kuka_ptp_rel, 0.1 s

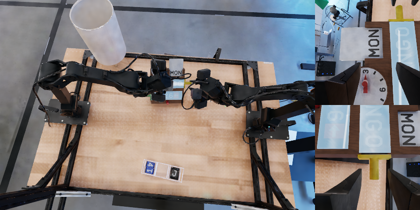R joints -12 83 39 3 25 -42, 149 -110 129, 56 57 -60, 70 7 71, 31. L joints 7 102 74 -20 -36 29, 153 18 183, 65 -46 -61, -70 -6 -71, 44. Camera -241 29 905, 34 2 -94, 7 -100 0

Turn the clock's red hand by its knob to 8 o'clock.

R: GRIP(31.6)
L: PTP_REL {A1 0.10, A2 -0.14, A3 0.00, A4 -0.09, A5 0.08, A6 0.23}
L: GRIP(45.6)
